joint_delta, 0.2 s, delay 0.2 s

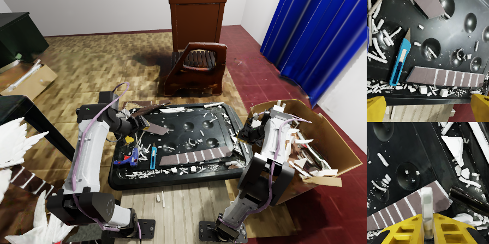R joints -28 105 98 -75 -29 -5, 362 -299 127, 33 37 -87, -28 -84 -46, 8. L joints 7 88 100 -82 22 -29, 317 170 219, 35 -33 -88, 44 -77 47, 79. Camera -58 -45 754, 64 3 -77, 3 -100 -2

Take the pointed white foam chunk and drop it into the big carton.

R382542517643618485495 L557408488496363837501
